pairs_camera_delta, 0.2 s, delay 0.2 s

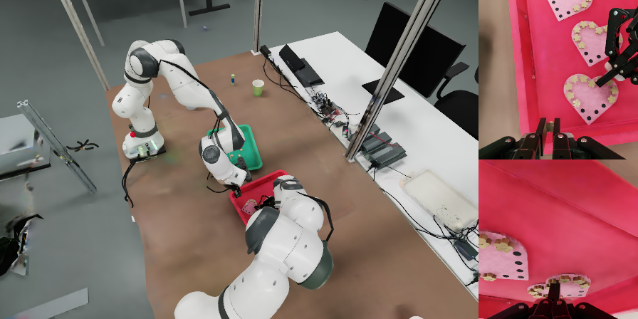R 87 231 1301, -61 15 78, -50 69 -52, 0. L -3 150 1283, 29 49 83, 34 75 -56, 11. Camera 1196, 0 -61 -79

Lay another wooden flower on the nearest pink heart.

R: position x=+0 y=+4 z=+3 rotation rx=-0.2 ry=+0.0 rz=+0.0 grip=+1 | L: position x=+26 y=+68 z=+21 rotation rx=+0.9 ry=+1.4 rz=-4.6 grip=-11
